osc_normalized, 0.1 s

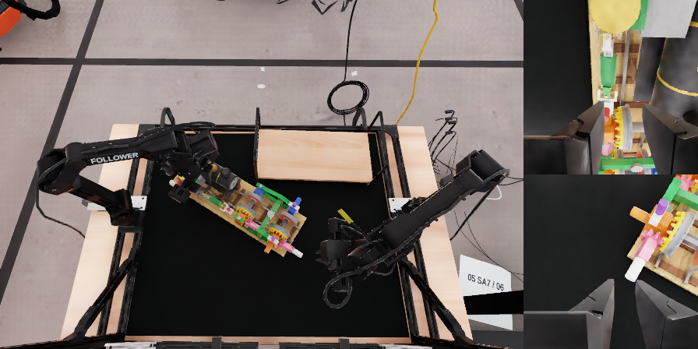R -144 -140 167, 4 64 -76, 100 -1 5, 14. L 69 191 156, -7 -25 -97, 86 -51 7, 25. Camera -297 6 1043, 41 1 -91, 1 -100 -1

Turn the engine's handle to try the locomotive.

[0.000, 0.000, 0.000, 0.000, 0.000, 0.000, 0.65, 0.014, 0.031, 0.009, -0.021, 0.020, -0.006, 0.38]
